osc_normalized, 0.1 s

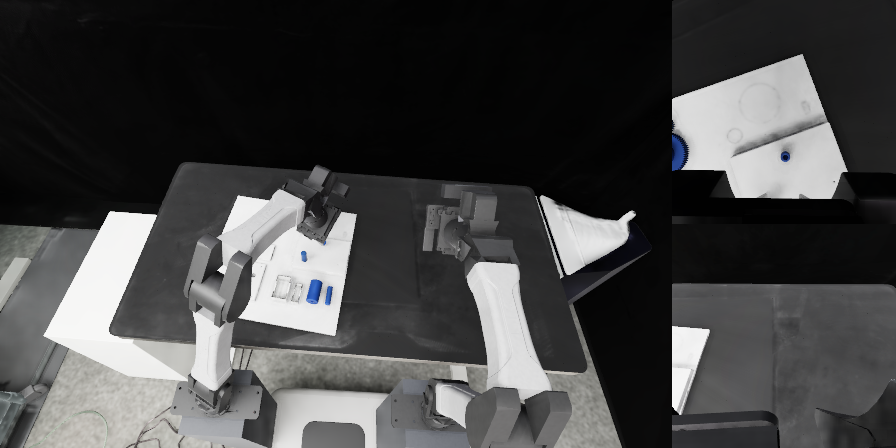R 332 -250 207, 72 1 -69, 1 -100 -1, 72. L 390 51 88, 34 -19 -92, -46 -89 1, 31. Camera -118 -5 913, 56 1 -83, 5 -100 3

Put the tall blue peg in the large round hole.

[0.000, 0.000, 0.000, 0.000, 0.000, 0.000, -0.95, -0.001, 0.000, -0.003, 0.000, 0.000, 0.000, 0.14]
